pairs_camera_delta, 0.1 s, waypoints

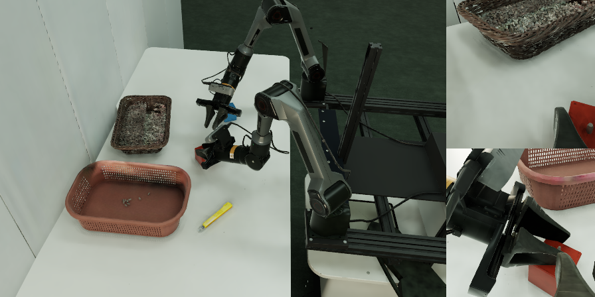R -42 -81 1325, -37 86 -34, -91 -28 29, 21. L -69 3 1319, -77 -10 62, 57 -55 62, 30. Camera 968, 1 -73 -69

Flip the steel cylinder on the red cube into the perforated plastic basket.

R: position x=-1 y=+0 z=-1 rotation rx=+0.3 ry=+1.0 rz=+0.0 grip=+1 | L: position x=+0 y=-3 z=+1 rotation rx=+0.5 ry=+0.3 rz=-0.6 grip=+1
